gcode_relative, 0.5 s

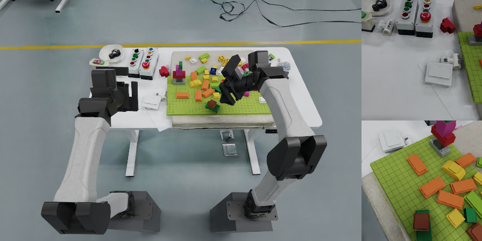R 412 -149 178, 40 59 -70, 85 -53 4, 56. L 337 248 222, 76 -1 -65, -2 -100 -1, 74. Camera -86 37 802, 52 0 -85, 1 -100 0

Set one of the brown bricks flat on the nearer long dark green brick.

M2
